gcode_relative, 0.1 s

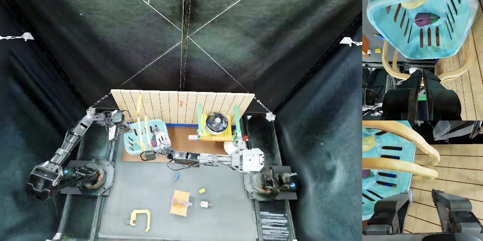R 209 133 225, 73 57 -38, 30 23 93, 33. L 205 258 229, 4 -76 -65, 100 5 0, 0. Camera -216 12 1228, 44 -1 -90, 2 -100 2

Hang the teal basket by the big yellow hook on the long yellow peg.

T1 G91 G1 X-2.6 Y-7.4 Z-1.3 A0.0 B2.5 C0.0 S33.9
